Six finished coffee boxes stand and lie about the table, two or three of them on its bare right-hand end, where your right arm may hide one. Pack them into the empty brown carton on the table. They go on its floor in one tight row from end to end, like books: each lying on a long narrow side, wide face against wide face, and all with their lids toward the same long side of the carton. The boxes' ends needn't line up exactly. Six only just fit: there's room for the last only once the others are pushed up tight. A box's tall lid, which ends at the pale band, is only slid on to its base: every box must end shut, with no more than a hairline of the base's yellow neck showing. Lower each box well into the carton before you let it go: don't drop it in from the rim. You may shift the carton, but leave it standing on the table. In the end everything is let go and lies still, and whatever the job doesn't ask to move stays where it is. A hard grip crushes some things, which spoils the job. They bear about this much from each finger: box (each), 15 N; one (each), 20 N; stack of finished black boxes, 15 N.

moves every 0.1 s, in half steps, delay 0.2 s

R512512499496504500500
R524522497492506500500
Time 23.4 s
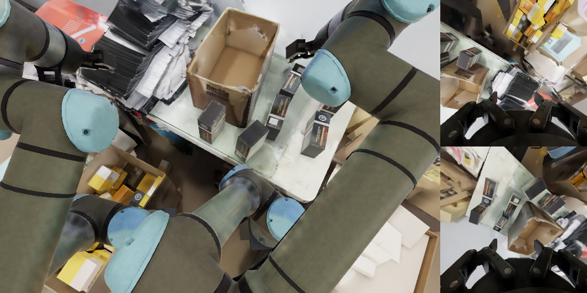C567 R556618358496588547400499492088 L421618347496588547400499494087

R562558493480516499500
R590584490470524499500
R612606489464530500500
R614606487464530502500
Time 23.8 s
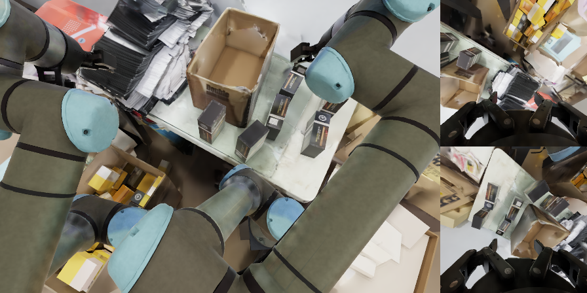C567 R563624357499591541400499498088 L421618347496588547400499494087

R614608487464530504500
R614608487462532508500
R604614487466530508500
R598618490468526507500
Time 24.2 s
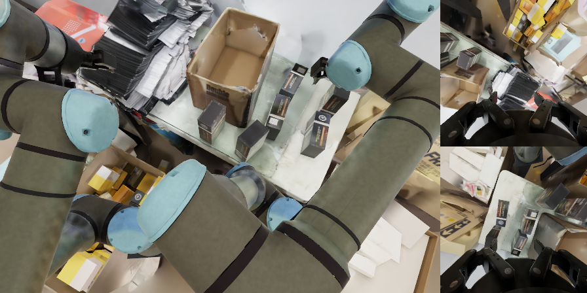C567 R583644355503598518402500517088 L421618347496588547400499494087

R562628493480516505500
R534634496488510505500
R508618498
R504598498
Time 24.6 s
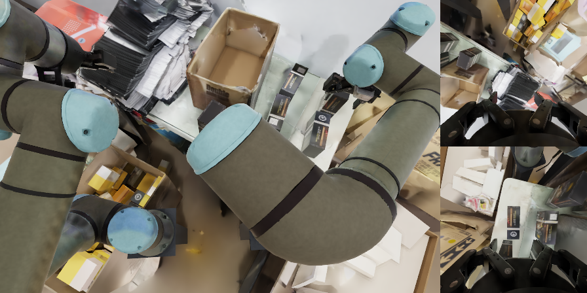C567 R598666353500600501405500531088 L421618347496588547400499494087

R502560498
R500534498
R502510500
R500506500
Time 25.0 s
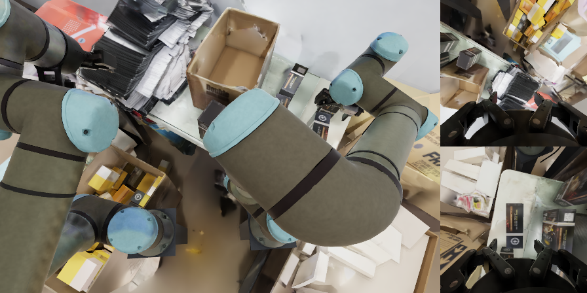C567 R599682353500600500405500533088 L421618347496588547400499494087

hold
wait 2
R500512498500498500500
R500522500
R500554500
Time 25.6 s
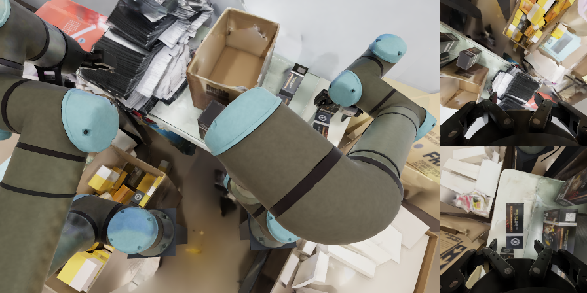C567 R599683353500600500405500532088 L421618347496588547400499494087

R500576500
R500582498
R500568500
R500540500
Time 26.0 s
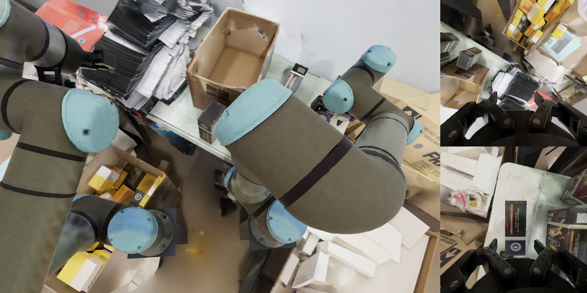C567 R599693353500600500405500532088 L421618347496588547400499494087

R500520500
R500504500500500500472
R500504500500500500472
R500502500500500500473
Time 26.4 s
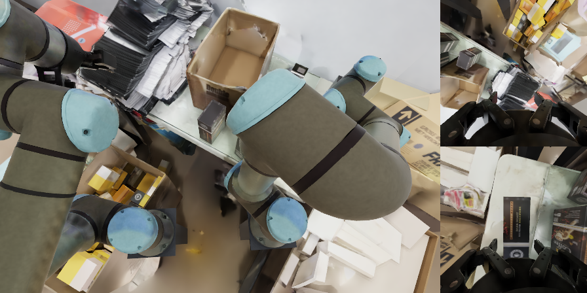C567 R599700353500600500405500532088 L421618347496588547400499494087

R500500500500500500488
hold
hold
R500498500500500500507
